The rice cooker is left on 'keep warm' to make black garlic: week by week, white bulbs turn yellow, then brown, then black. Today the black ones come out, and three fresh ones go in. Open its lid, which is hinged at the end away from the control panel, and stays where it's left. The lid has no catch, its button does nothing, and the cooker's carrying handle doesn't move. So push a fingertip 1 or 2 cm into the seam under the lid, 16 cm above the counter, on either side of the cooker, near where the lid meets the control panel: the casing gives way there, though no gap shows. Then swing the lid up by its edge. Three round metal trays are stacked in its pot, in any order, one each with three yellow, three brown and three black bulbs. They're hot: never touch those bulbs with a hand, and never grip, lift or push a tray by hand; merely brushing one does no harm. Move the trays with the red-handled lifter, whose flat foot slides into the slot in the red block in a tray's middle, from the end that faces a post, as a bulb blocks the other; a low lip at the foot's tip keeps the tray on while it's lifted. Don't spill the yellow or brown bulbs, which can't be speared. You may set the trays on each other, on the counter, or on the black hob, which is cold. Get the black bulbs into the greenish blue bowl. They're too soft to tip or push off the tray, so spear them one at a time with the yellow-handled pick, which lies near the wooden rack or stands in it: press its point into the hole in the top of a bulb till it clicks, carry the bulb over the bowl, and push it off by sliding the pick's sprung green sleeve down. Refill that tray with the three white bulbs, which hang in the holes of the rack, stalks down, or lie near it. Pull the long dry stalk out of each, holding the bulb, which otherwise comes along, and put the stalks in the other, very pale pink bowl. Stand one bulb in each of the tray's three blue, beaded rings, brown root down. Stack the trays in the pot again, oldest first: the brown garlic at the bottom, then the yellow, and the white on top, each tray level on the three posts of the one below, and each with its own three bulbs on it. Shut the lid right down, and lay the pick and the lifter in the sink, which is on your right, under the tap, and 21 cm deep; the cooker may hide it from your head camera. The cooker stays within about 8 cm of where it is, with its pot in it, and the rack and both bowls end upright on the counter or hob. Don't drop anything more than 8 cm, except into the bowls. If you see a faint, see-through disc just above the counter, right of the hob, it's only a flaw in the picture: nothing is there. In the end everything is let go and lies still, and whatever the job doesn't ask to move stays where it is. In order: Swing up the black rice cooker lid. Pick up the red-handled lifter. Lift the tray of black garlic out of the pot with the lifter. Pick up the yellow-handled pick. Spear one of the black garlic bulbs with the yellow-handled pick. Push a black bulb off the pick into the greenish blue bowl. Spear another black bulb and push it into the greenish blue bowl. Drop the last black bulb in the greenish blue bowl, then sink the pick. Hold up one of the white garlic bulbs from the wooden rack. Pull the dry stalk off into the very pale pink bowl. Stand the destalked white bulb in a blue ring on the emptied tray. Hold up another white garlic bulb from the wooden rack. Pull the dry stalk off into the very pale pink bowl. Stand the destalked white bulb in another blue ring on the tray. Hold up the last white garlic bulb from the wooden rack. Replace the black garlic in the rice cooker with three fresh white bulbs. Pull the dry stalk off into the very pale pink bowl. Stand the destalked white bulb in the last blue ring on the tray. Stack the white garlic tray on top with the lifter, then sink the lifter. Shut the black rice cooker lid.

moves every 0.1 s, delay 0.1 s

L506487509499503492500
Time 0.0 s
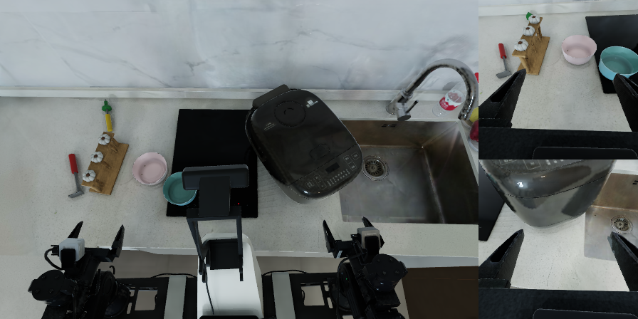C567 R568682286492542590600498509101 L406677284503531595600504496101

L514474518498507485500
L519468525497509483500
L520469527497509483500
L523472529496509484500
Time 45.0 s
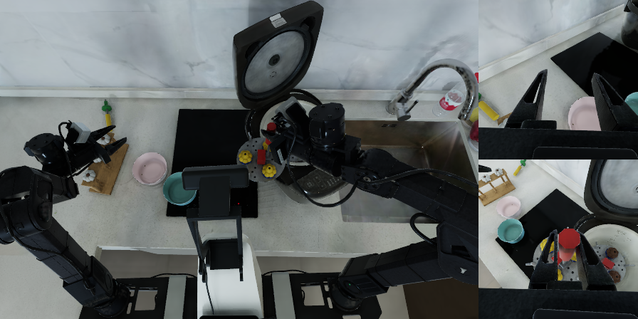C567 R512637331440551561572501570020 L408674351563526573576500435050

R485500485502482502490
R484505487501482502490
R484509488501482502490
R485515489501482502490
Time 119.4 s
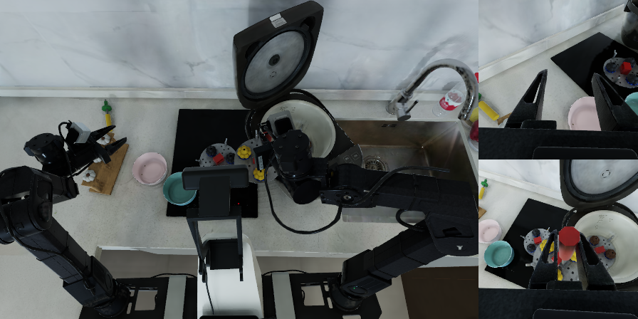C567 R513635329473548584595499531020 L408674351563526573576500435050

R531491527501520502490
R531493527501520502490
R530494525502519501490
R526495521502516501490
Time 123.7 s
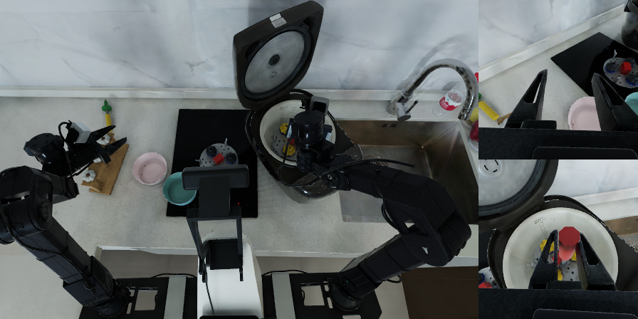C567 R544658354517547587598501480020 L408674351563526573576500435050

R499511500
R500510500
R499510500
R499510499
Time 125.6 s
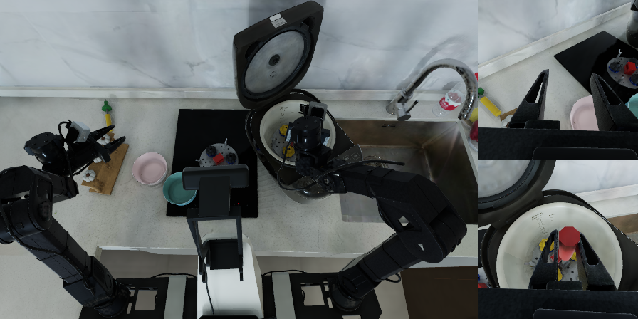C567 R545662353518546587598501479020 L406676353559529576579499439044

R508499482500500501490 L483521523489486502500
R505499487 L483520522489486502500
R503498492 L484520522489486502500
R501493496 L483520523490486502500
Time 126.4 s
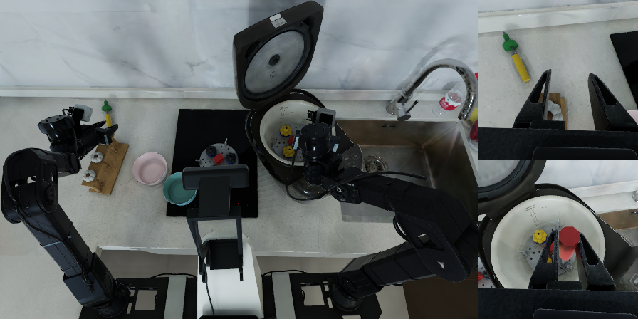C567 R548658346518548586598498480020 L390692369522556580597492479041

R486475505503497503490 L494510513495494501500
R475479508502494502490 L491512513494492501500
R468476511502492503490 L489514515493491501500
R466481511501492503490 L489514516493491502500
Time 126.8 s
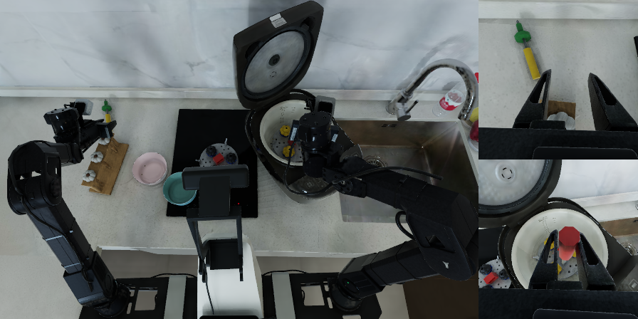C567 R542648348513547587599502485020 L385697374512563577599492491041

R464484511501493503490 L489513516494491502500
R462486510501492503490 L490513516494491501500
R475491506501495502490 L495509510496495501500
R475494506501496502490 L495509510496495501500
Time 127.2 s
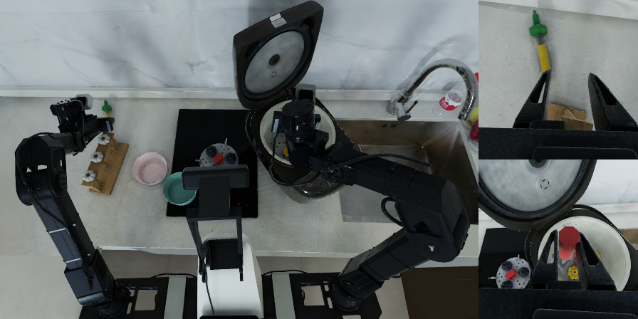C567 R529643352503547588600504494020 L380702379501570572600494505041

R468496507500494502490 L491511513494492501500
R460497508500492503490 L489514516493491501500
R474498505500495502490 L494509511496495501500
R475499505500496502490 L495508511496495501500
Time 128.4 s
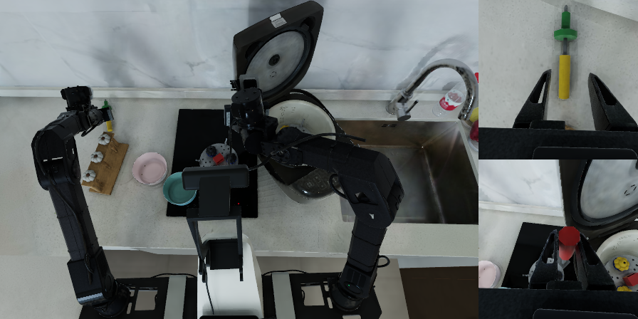C567 R497648360483548586599508515020 L371710388484580558596500526041

R480512516501496500490
R477518521501497499490
R486515514
R487515514500498499490
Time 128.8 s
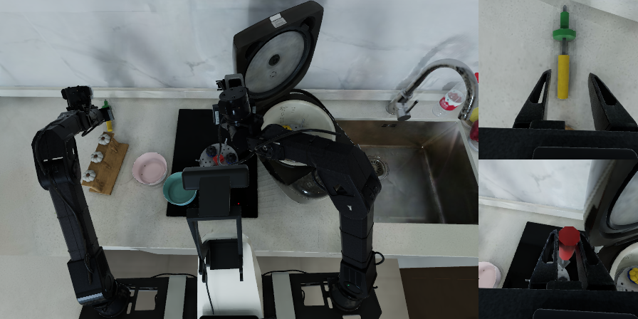C567 R489654365480549585598506520020 L372710388484580558596500526041

R485515518501497499490
R482521522502497499490
R488517513
R488517512500498499490
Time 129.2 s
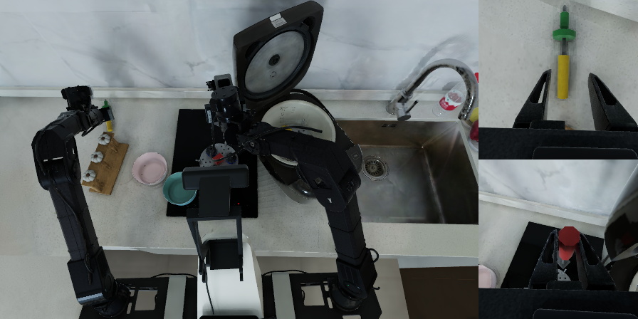C567 R483662371477549584597503524020 L372710388484580558596500526041

R485516516502497500490
R482522519502497500490
R488519512
R487518511501498500490
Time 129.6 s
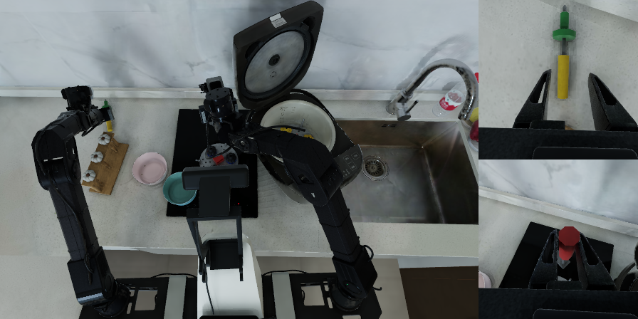C567 R477670376475548584596501528020 L372710388484580558596500526041

R486515512502497500490
R486517513502497500490
R488518510
R493508507
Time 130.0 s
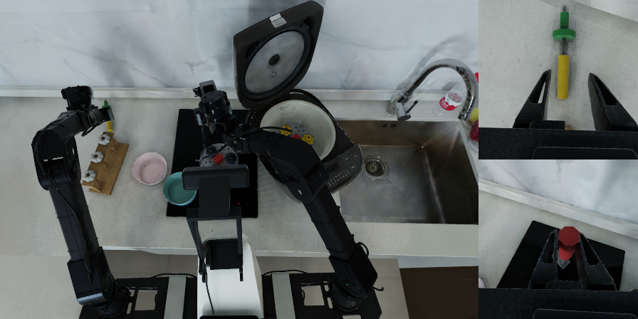C567 R471677379472548583595500532020 L372710388484580558596500526041

R496505504
R499504503501499502490
R499508502
R500510502
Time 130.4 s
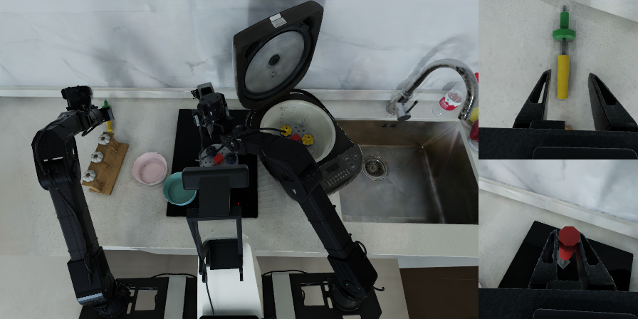C567 R470681380470547583594501533020 L372710388484580558596500526041

R499507502
R499506501
R499506501
R499505501
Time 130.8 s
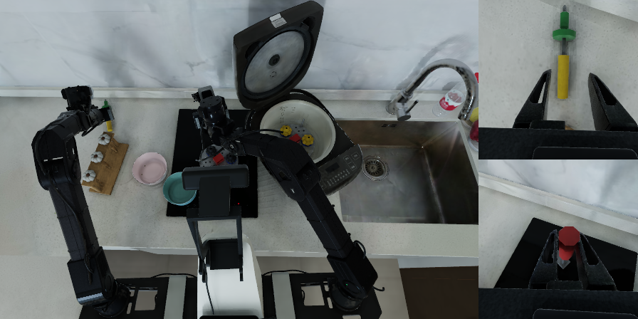C567 R469685381470548583594501534020 L372710388484580558596500526041

R499503501
hold
R500498501
R500497501
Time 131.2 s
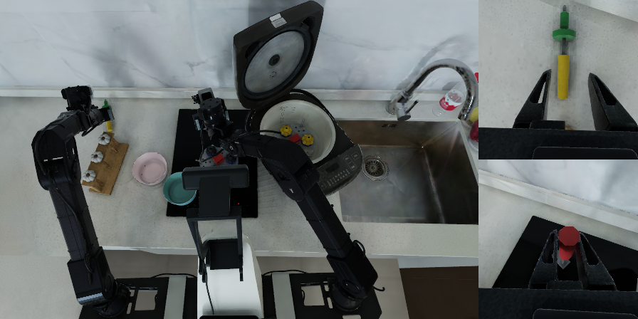C567 R469687381470548583594501534020 L372710388484580558596500526041

R500497501
R501498501
R501498501
R501498501
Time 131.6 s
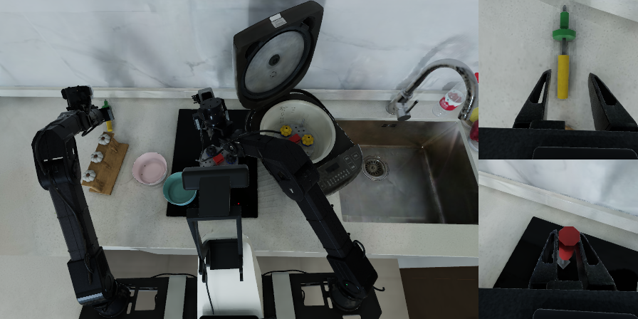C567 R469686381470547583594501534020 L372710388484580558596500526041

hold
hold
hold
hold
hold
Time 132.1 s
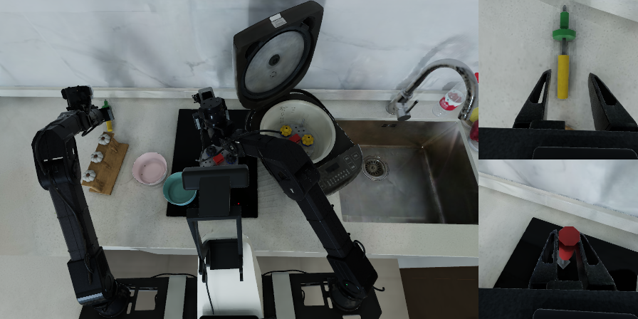C567 R469686381470547583594501533020 L372710388484580558596500526041

hold
R500503500 L495514504501499500494
R499507500501500499490 L491527509501499501494
R500509500 L491533510
R500512499 L493529509
R500510499499500500530 L494518511
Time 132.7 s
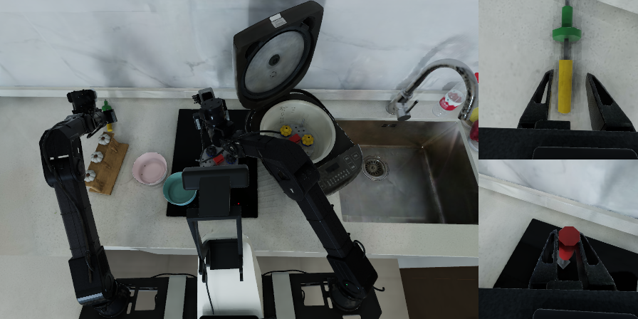C567 R469686381470546584594501533020 L370719391484580558596500527035

R499506499499500500530 L494513511
R499504499500500500524 L496507507501499500465
R499505499500500499506 L497505502500499500465
R500505499 L497501500500500500480
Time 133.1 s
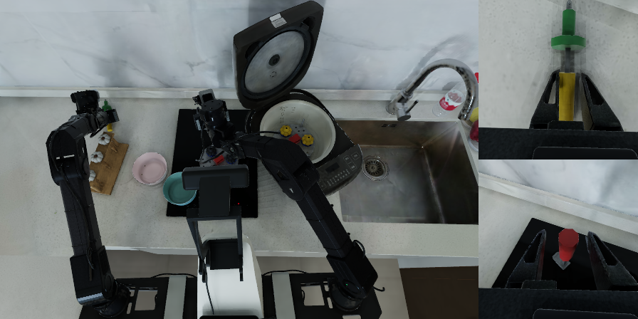C567 R469687381470545584594501533048 L369723395484579559596499527019

R499505498 L497500500500500501484
R499503499 L497500499500500501484
R499503499 L498500500500500500484
R499503499 L498500499
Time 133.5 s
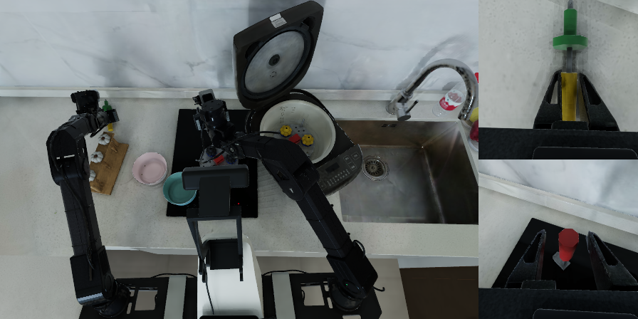C567 R469688381470545584594501533049 L369723395484579559596499527017

R500502499 L497500499
R502495489 L498486500
R504489478499500501500 L500470500
R502485478 L500467502
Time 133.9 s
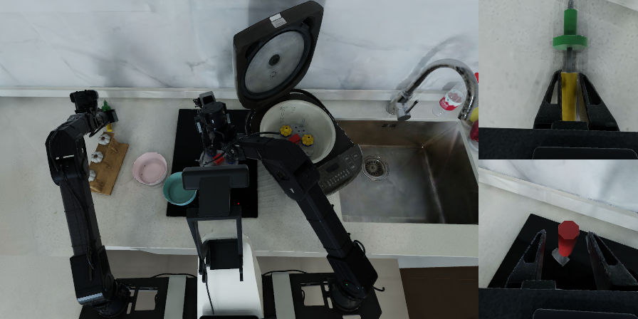C567 R470689379470547583594500534049 L369722394484580557596500527017

R503481478 L512466503502501497490
R507484476 L523471499500501493490
R506488479 L523479498500500493490
R502487478502495500496 L531486498500500491490
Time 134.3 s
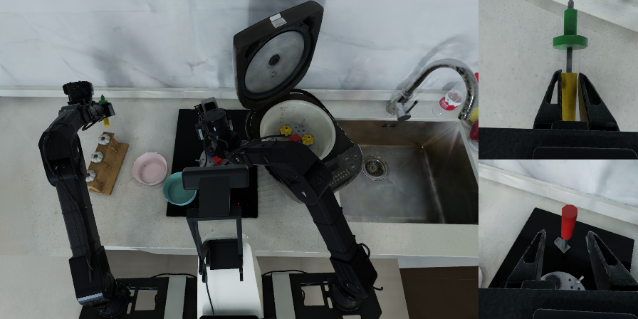C567 R472684370470547583594500534049 L372712393487581557596495528017

R501488474503490498500 L536495494498500489490
R500487470502488497500 L541500490496501487490
R501487469502488498500 L542501488495500487490
R501487470503488498500 L540499487495499487490
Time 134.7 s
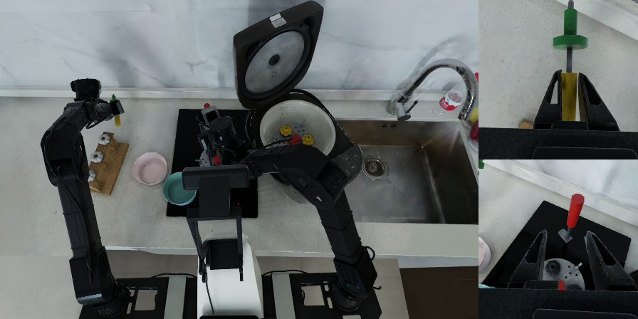C567 R473680361461546580589496545045 L385710392500583555594481529017

R502489470504488498500 L541497487495500487490
R502490469504488499500 L539496485494500488490
R502491469503488499500 L539496484494500488490
R502491469503488498500 L538496484494499488490
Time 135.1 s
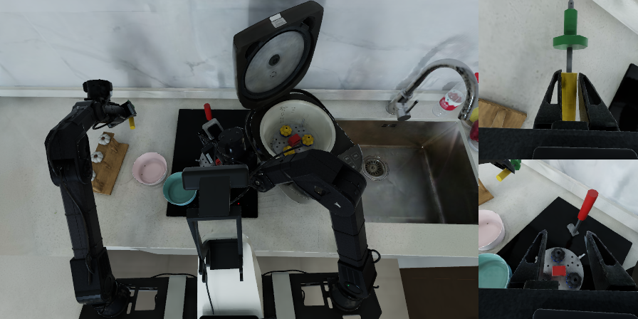C567 R474677349450543575580491559045 L400710387514586549588467533017

R502492470504488498500 L537496482493499489490
R501492469504488499500 L537495480492499489490
R501494470504489499500 L537494480492499489490
R499495470504488499500 L535493479492500489490
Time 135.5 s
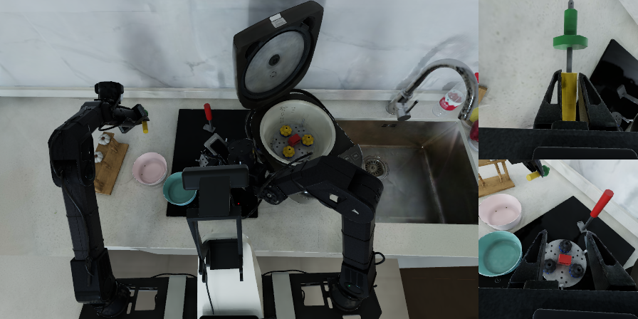C567 R475674338439541568569485571045 L414709381526587542581457540017

R498496471504488499500 L535493478492499489490
R497497472504488499500 L533493478492499490490
R494498473505488499500 L533493476491500490490
R491501473505488499500 L532492475490499490490
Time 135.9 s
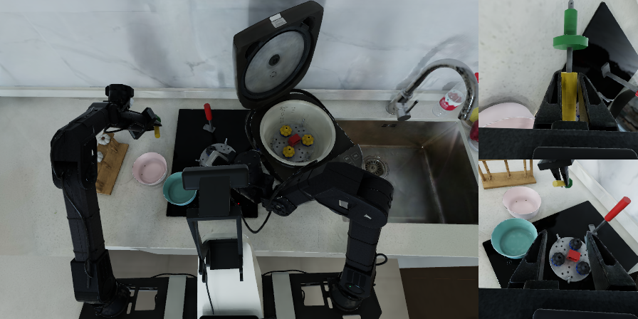C567 R474674327429539559555478581045 L426707373538586533573450547017

R489502474504489499500 L530492476490499491490
R493501484502493500500 L530491475490499491490
R497500493 L530490473489499491490
L527490473490499492490
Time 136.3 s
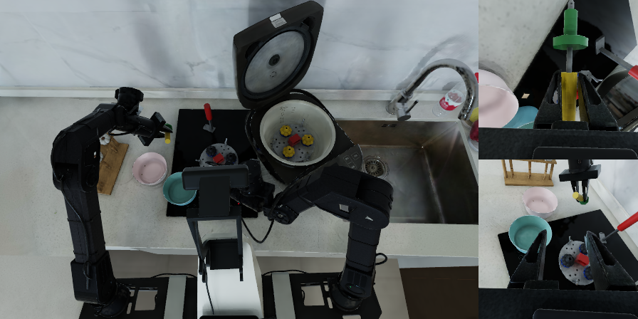C567 R471674319423537552545474585045 L438704364549584522564448556017

L526489473489499492490
L526489471488499492490
L524490473489499493490
L524489471488499494490
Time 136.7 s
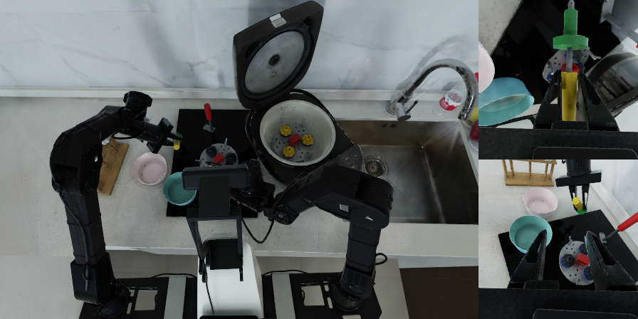C567 R471674319423537552545474585045 L447701355558581511556450566017

L523487469487499494490
L521488471489500494490
L520487471488500494490
L519488470487499495490
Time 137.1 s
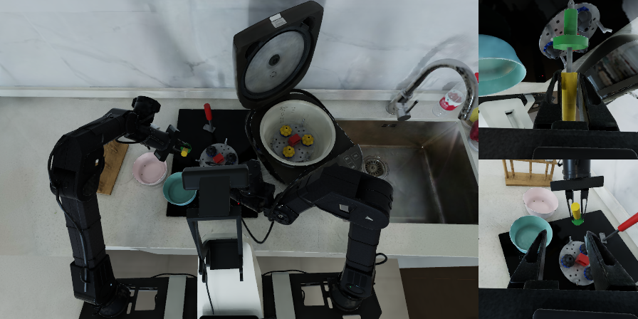C567 R471674319423537552545474586045 L456697344565576500551457575017

L517488472489499496490
L511492482493500497490
L508493485494501497490
L508493485493500498490
